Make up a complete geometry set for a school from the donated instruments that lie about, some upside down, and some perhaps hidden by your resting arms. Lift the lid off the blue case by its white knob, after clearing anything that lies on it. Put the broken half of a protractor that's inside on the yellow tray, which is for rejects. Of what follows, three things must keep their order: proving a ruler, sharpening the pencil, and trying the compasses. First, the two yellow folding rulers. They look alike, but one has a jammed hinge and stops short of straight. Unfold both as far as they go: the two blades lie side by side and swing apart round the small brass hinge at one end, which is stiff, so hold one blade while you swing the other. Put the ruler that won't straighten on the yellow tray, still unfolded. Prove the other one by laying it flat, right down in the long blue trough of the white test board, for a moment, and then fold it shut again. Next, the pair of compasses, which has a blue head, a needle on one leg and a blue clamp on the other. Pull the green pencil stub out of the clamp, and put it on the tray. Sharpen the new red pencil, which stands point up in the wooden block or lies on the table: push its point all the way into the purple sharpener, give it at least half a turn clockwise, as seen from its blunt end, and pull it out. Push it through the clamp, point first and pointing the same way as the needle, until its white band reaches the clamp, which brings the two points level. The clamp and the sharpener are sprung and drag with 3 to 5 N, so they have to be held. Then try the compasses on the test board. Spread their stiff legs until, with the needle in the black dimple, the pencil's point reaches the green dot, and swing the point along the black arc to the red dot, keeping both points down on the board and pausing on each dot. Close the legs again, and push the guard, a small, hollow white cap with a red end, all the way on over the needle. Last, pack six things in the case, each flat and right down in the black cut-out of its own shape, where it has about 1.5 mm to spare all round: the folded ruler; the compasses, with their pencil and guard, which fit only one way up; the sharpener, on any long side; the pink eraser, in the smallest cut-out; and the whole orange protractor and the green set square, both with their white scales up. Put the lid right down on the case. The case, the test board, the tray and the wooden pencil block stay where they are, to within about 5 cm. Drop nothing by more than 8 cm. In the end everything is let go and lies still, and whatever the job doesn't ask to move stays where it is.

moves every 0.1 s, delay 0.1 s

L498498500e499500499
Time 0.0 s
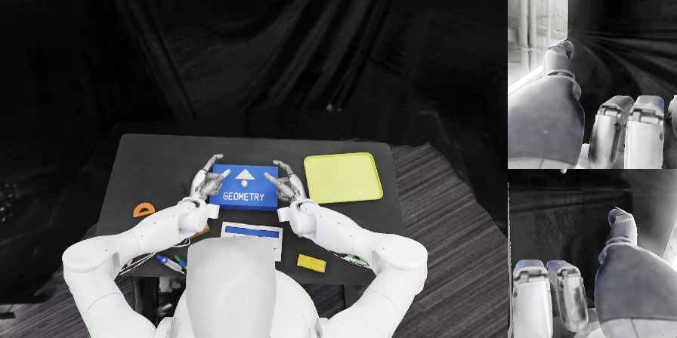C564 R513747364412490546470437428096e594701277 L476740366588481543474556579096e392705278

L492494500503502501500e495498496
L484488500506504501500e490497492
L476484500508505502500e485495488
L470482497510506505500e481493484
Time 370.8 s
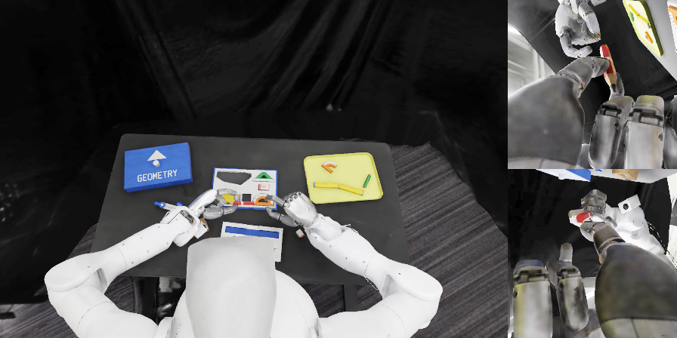C564 R511748335416539537508577437025e601711258 L485751337596529497498517599010e384707267

R496501498500500502500 L502500501500499498500
R496500498
R497499499 L501500500499500499500
R497499499500500501500
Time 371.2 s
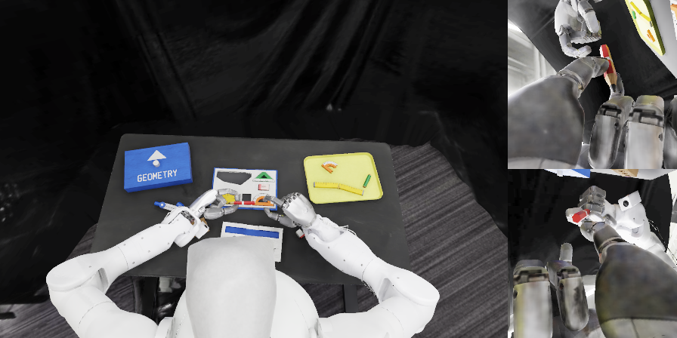C564 R510748335415537537507578437025e600714256 L485751337596527497498517599010e384708267

R497500499499500502500e496510493 L501501500499499499500
R497500499e495511491 L502501501
R497500499500500501500 L502500501500499499500
R497499499 L501500501499499498500
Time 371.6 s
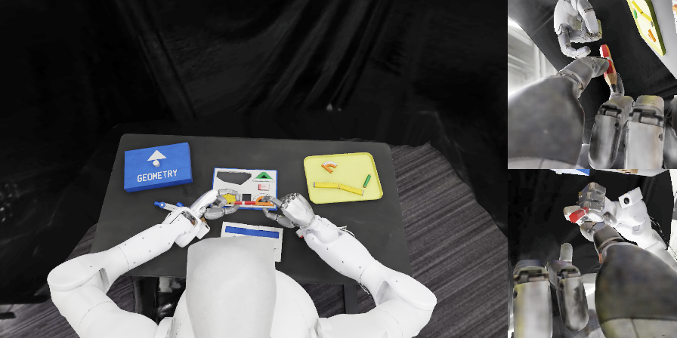C564 R509748334414536537506577437025e599717254 L486751337597525498498518598010e385709267

R497500499500500502500
R497500499e495508495 L501500500
R498500499e497507494
hold
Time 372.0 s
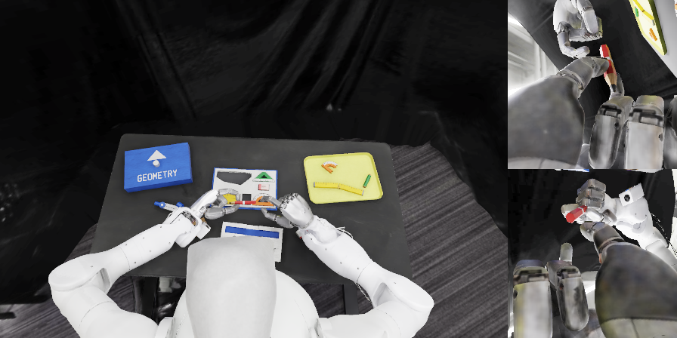C564 R508747334414534537504577437025e597719253 L486751337597524498497519598010e385709267

hold
hold
R496502502501500500494
R492504503501501500494
R492503504
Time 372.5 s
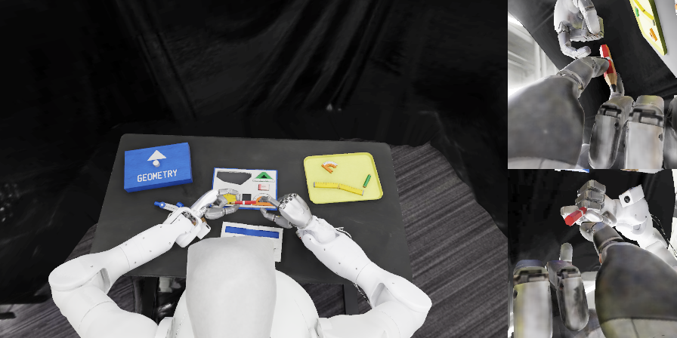C564 R506748334414534537504578437023e596720253 L486751337597524498497519598010e385709267

R493503504502500500500
R493503503e490511497
R495502502e492510494
R496502501501501500500
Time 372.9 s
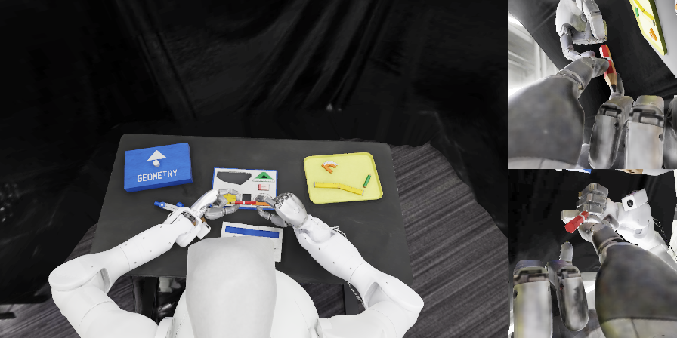C564 R503749336414533538504579439022e593723253 L486751337597524498497519598010e385709267

R496502502
R496502503
R496502502
R496502502501501500500
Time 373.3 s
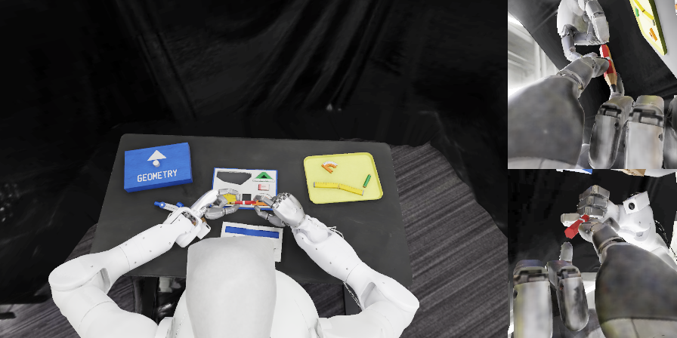C564 R501750336414533539503580439022e591725253 L486751337597524498497519598010e385709267

R497501502e493508496
R497501502e493508495
R497502501
R497501501501500500500
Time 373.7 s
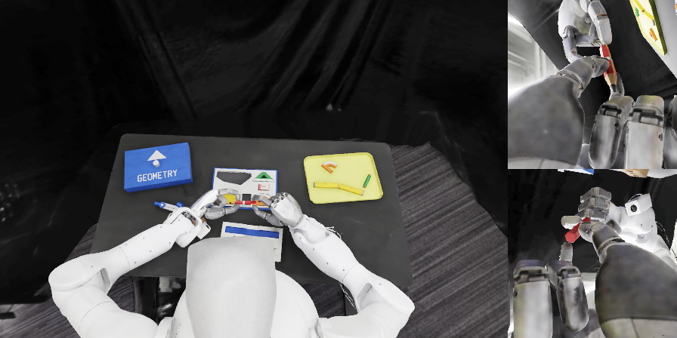C564 R500751337414533540503580440022e589728252 L486751337597524498497519598010e385709267

R497502501
R497501501
R498501501
R498501501501501500493
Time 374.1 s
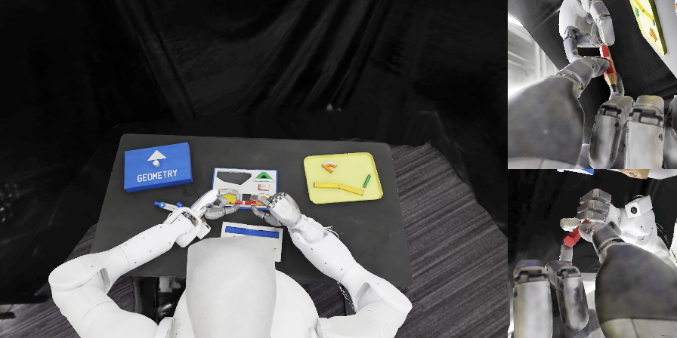C564 R499752337414533540503581441022e587728252 L486751337597524498497519598010e385709267

R497500501501501500493e494505497
R497500501e494506497
R497500501
R498500501
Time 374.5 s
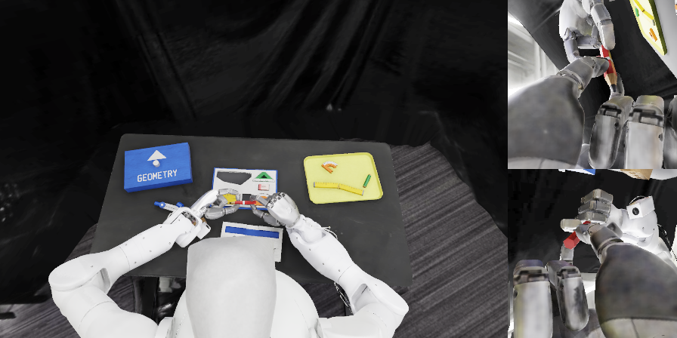C564 R497752338415532541502581441014e586730252 L486751337597524498497519598010e385709267

R499501501500500500491
R500501500500500500491
hold
hold
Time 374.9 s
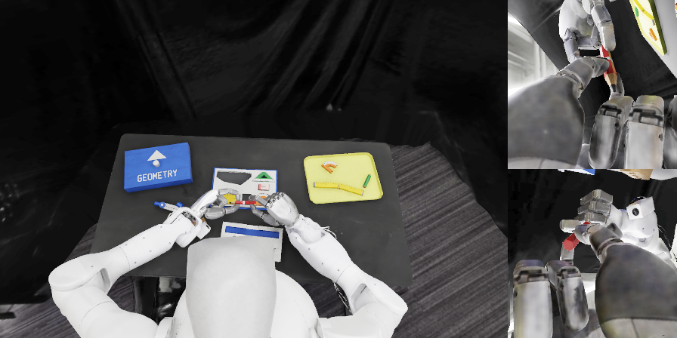C564 R497752338415532541503581442012e585730252 L486751337597524498497519598010e385709267

hold
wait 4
L500500500500500499517
L500500500500500499517
L500500500500500500509
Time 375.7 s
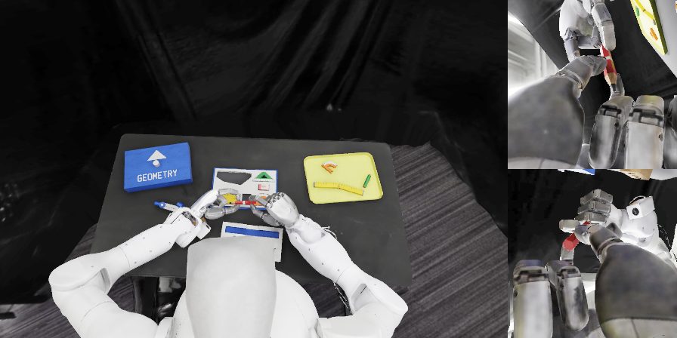C564 R497752338415532541502581442011e585730252 L486751337597523498497519598018e385709267

hold
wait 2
L494499500
L489498501
L487497501
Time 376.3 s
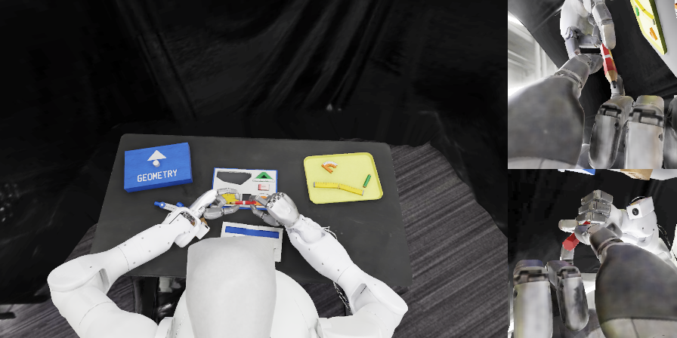C564 R497752338415532541502581441011e585730252 L484751337597523498497519598022e384709266

L490497500
L490497500
L488496501
L487496501
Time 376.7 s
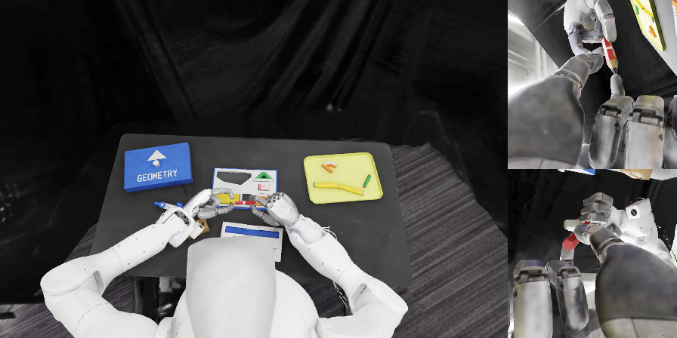C564 R497752338415532541502581441011e585730252 L479750337597523498497519598022e382707264

L491497501
L490499500501500502529
L487500499502501504529
L486501499502502504513
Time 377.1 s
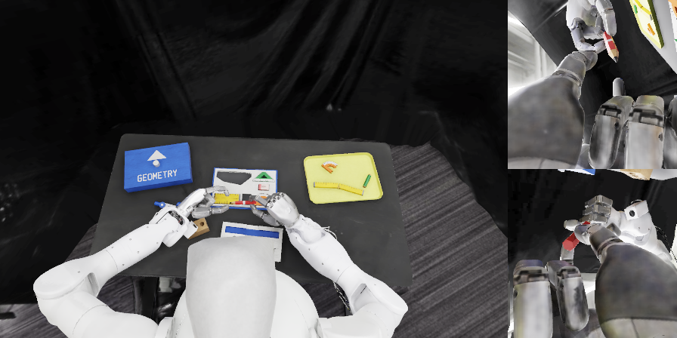C564 R497752338415532541502581441011e585730252 L475749337597526498497518598043e380704262

L486500499502502504500
Re497503497 L488500499502502504500
Re497504496 L488502498503503507500
L487504497505504509500e494496493
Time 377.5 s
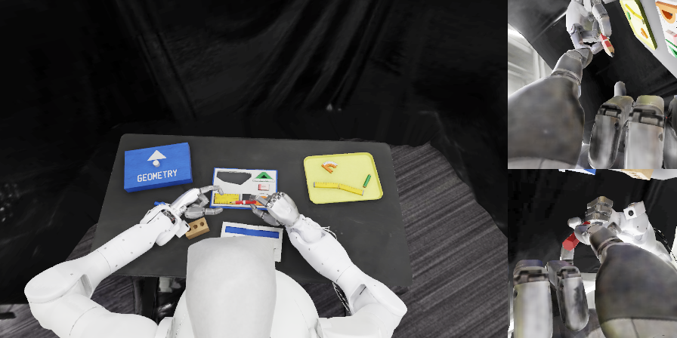C564 R497752338415532541502581441011e585731251 L469750336594533496500515599050e377701260

L487504497505504509500e495496493
L492503497502502506500
L492502498503502506500
L488504497504504509500
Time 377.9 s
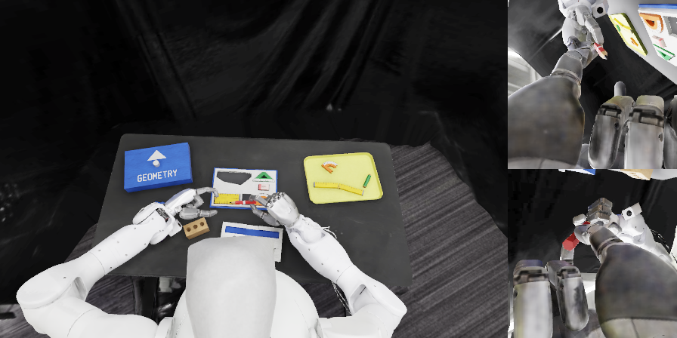C564 R497752338415532541502581442011e585731251 L464751335590544493503509600050e375699258

L487504497504504510500
L491503498503503506500
L491503498503503506500
L489504497504504509500
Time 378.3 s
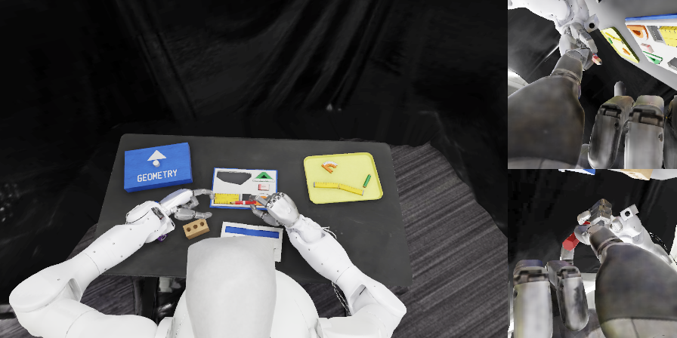C564 R497752338415532541502581441011e584731251 L460753334583555491508505600050e374696257

L487504497505504509500
L491502498503502506500
L492502498503502506500
L489504497504504509500
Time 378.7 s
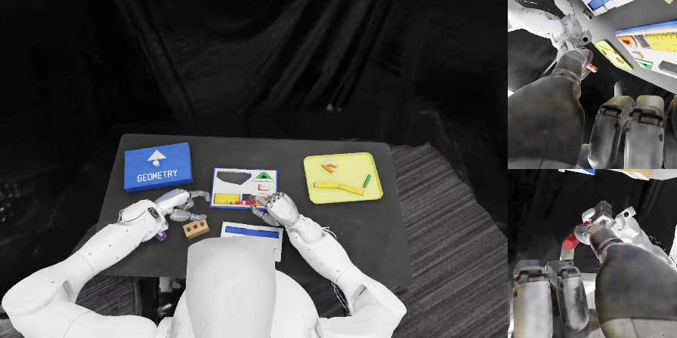C564 R497752338415532541502581441011e584731251 L455754332575565490512501599050e372694255

L487504497504504509500
L491503498503502506500
L492503498503503506500
L489504497504504509500
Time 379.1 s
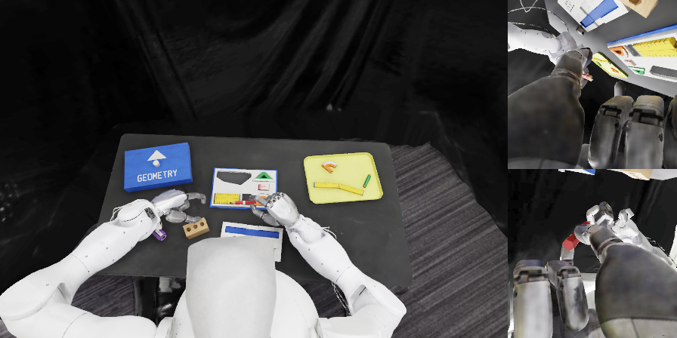C564 R497752338415532541502581441011e584731251 L451756331567574490517497598050e371692254

L487504497505504509500
L491503498503502506500
L492502497503503506500
L489503497504504509500
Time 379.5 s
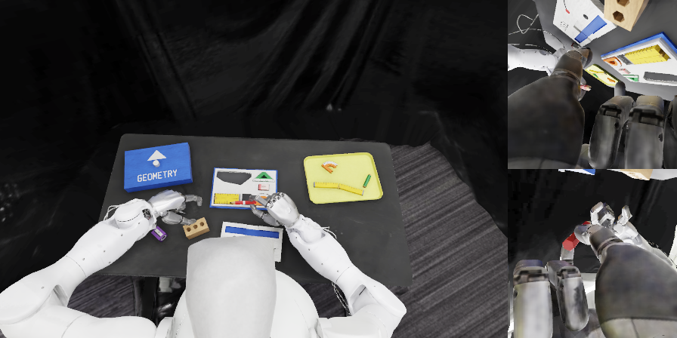C564 R497752338415532541502581441011e584731251 L446757330557582491523494597050e370690252

L488504497504504509500
L491503498503502506500
L491503498503503506500
L488504497504504509500
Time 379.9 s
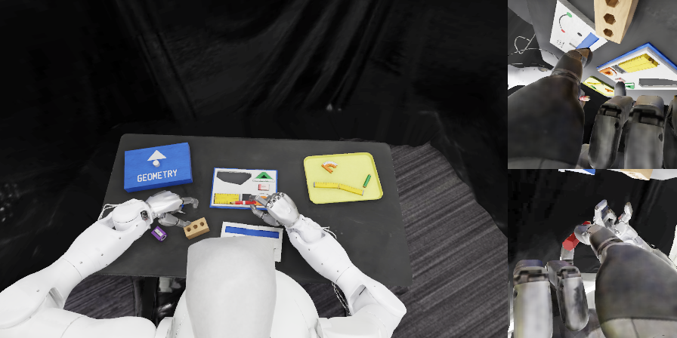C564 R497752338415532541502581441011e584731251 L442759329546588493529492595050e369688250

L488503496505504509500
L492502498503502506500
L491503498503502506500
L488504497504504509500
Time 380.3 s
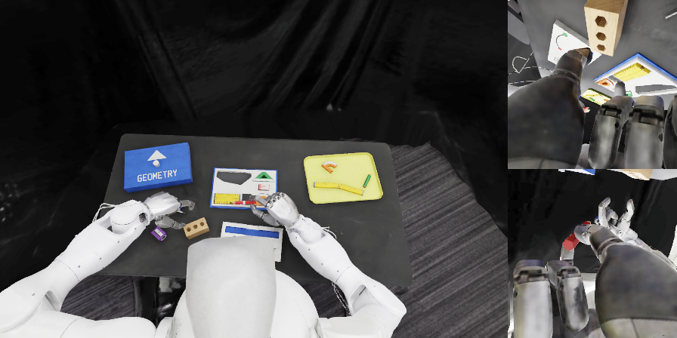C564 R497752338415532541502581441011e584731251 L437760327535594496534491593050e369687249

L488504497504504510500
L492503498503502506500
L491503498503502506500
L488504497504504509500
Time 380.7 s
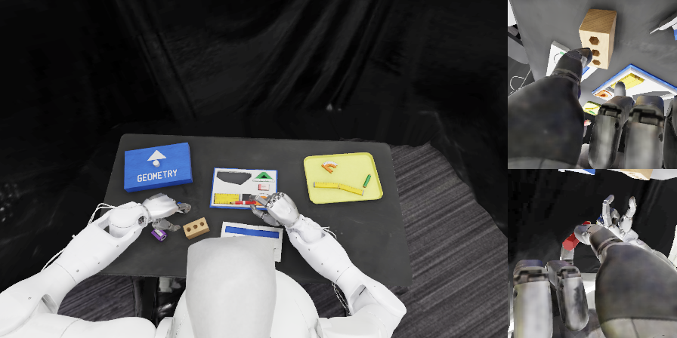C564 R497752338415532541502581441011e584731251 L433762326523597500540491591050e368685247

L488504497505504509500
L492502498503503506500
L491502498503503506500
L489504497504504508500
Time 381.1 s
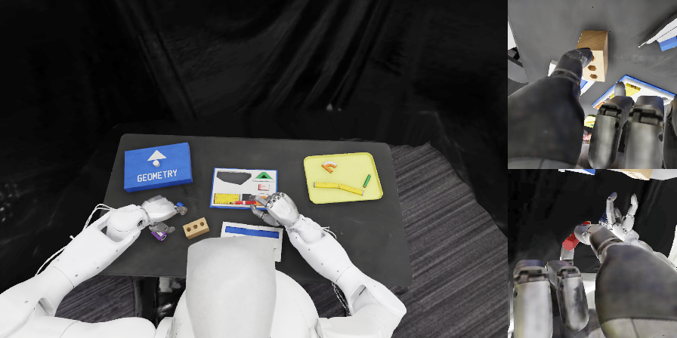C564 R497752338415532541502581441011e584731251 L428763325511599504546491588050e368684245

L488504497504504509500
L491503498503502506500
L491503498503502506500
L490504497504504508500
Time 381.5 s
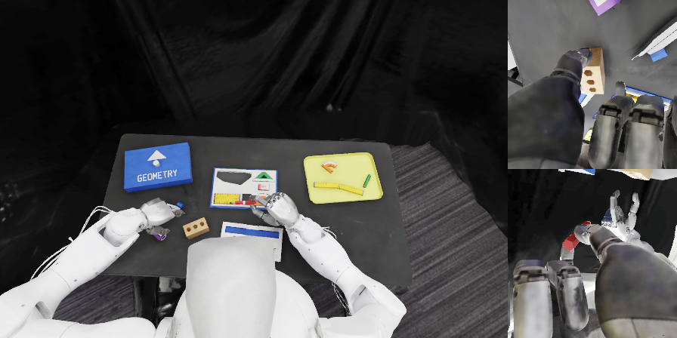C564 R497752338415532541502581441011e584731251 L424765324500600509551492585050e367683243

L490503497504503508500
L491503497503502507500
L491503497503503506500
L492503498503503506500
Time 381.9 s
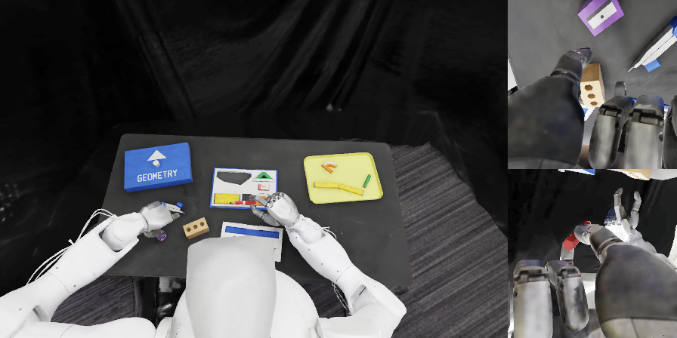C564 R497752338415532541502581441011e584731251 L420766322489598514556494582050e367683241

L493503498502502505500
L494502498502502505500
L494502498502502504500
L495502498502501503500
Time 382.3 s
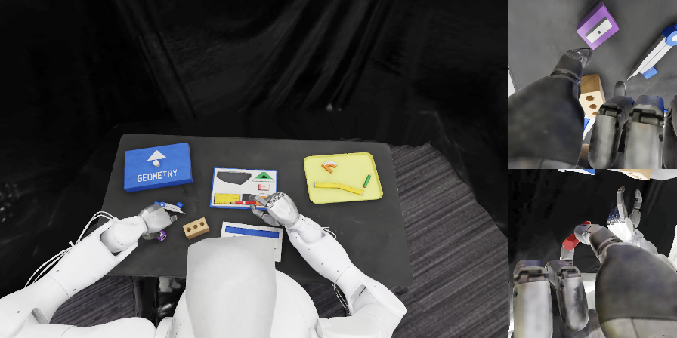C564 R497752338415532541502581441011e584731251 L417767321482597518560496580050e366682240

L497501499502501503500
L496501499501501503500
L496502499501501503500
L497502499501501503500
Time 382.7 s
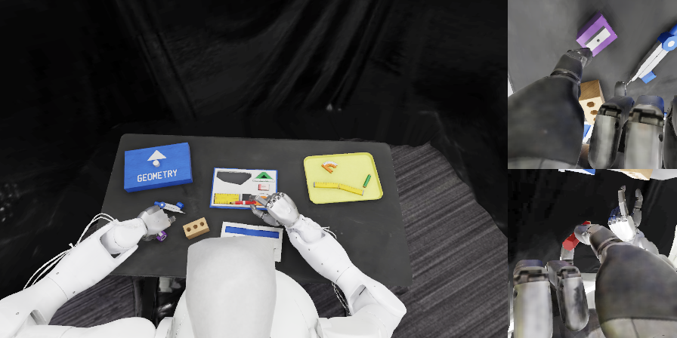C564 R497752338415532541502581441011e584731251 L415768321478595521561497579050e366682239

L497501499501501502500
L497501499501501502500
L497501499501501502500
L497501499501501502500
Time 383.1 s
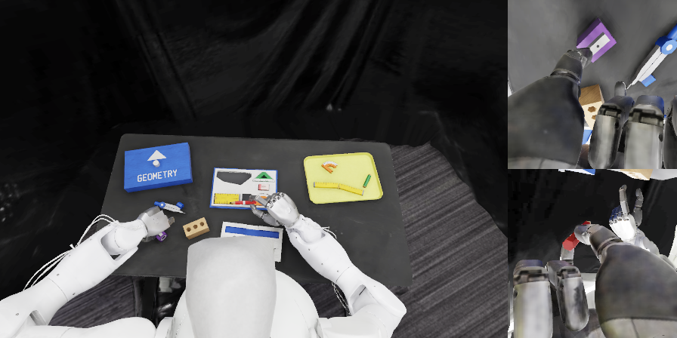C564 R497752338415532541502581441011e584731251 L414768320475594523563498578050e366681239

L497501499501501502500
L497501499501501502500
L497501499501501502500
L497500500502501503500
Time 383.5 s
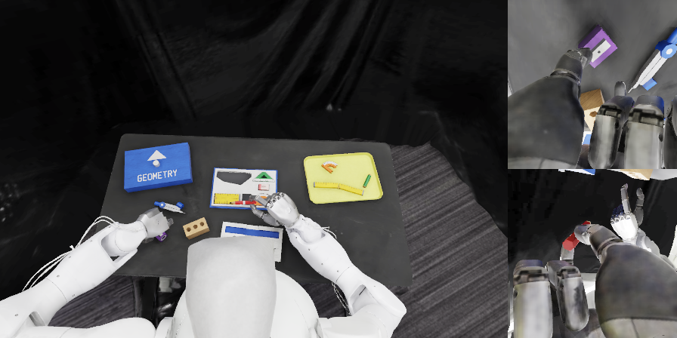C564 R497752338415532541502581441011e584731251 L412769320472593523564500577050e366681239

L497499501503501503500
L497498503503502503500
L498497503502501502500
L500496503
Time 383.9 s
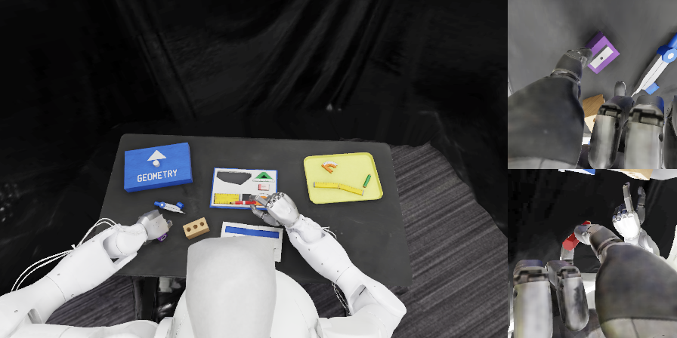C564 R497752338415532541502581441011e584731251 L411770319469592525565501576050e366678240

hold
hold
hold
L498505499500500500496
L497509498
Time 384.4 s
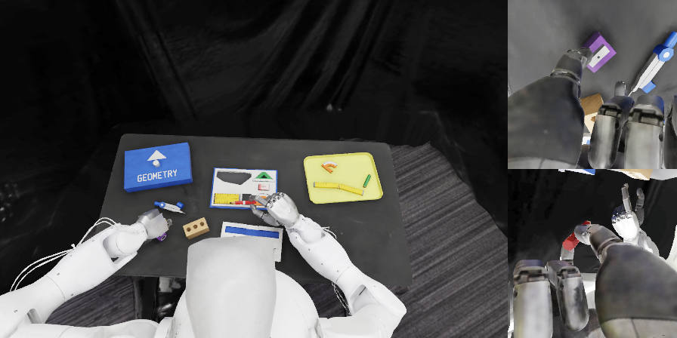C564 R497752338415532541502581441011e584731251 L411770319469591526565501576050e366677241

L498508498
L498508499
L498507499
L499506498
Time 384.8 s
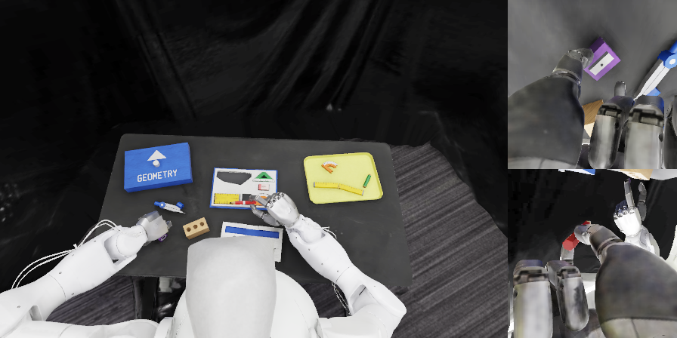C564 R497752338415532541502581441011e584731251 L410773319468591526565501576049e367677242

L499506499
L499504499
L500503499500501500496
L500504500e502492510
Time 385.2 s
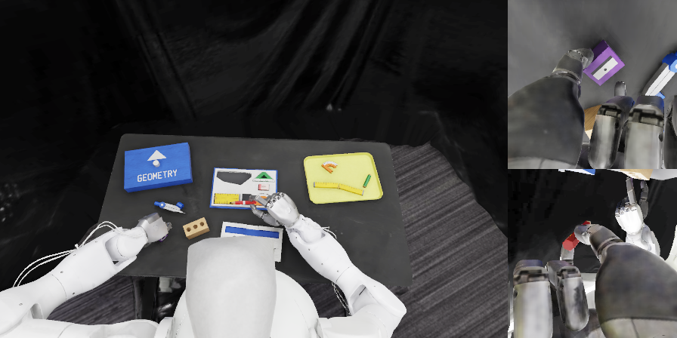C564 R497752338415532541502581441011e584731251 L409775318469591526565501576047e367676243

L500504501e503491512
L500502502
L500503500
L500504500
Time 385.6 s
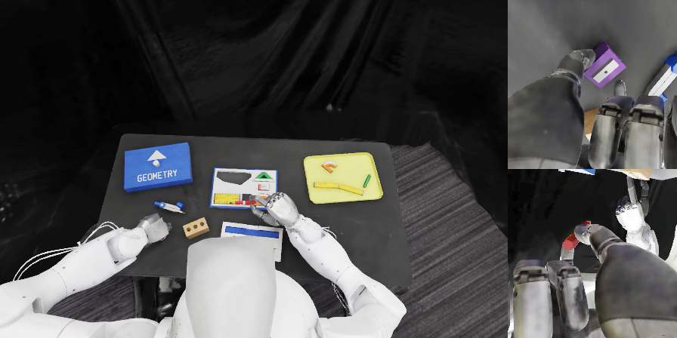C564 R497752338415532541502581441011e584731251 L409777318469591526565501576044e368674247

L500504500e504491512
L501503500e505489514
L500501501
L500503500
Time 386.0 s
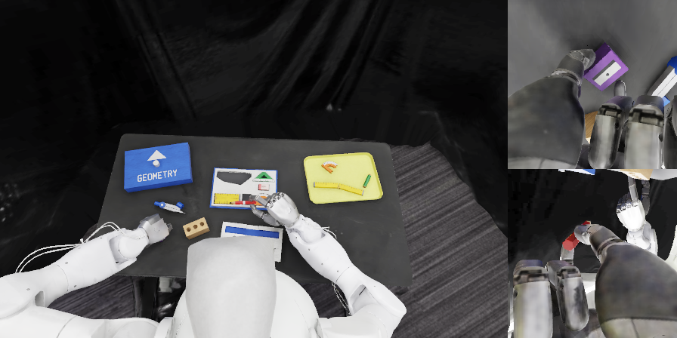C564 R497752338415532541502581441011e584731251 L409778318469591526565501576044e369671251

L500503500e505491512
L501502500501500499493e507488515
L501501501501500500493
L501503500
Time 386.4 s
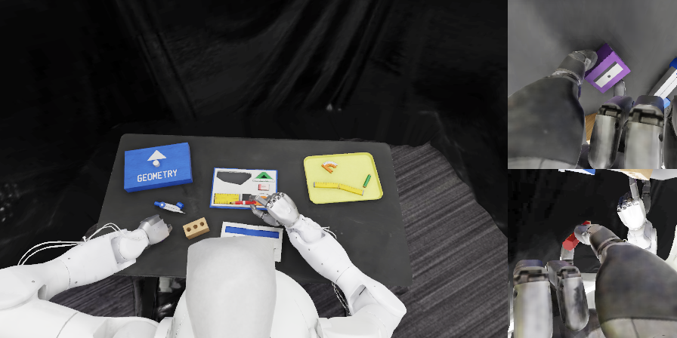C564 R497752338415532541502581441011e584731251 L409780318469591527565500576038e370669255

L501503500
L501502500e508490515
L500501500500500500487e508490514
L500499501500500500487
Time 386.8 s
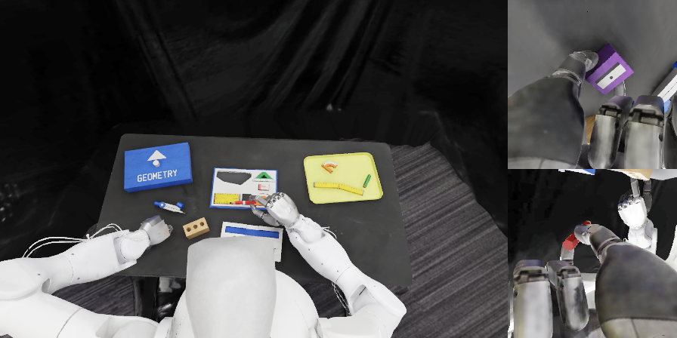C564 R497752338415532541502581441011e584731251 L410781318469591526565500576034e372667259

L500500500500500500494
L500500500500500500494
L500500500500500500494
L500500500500500500504
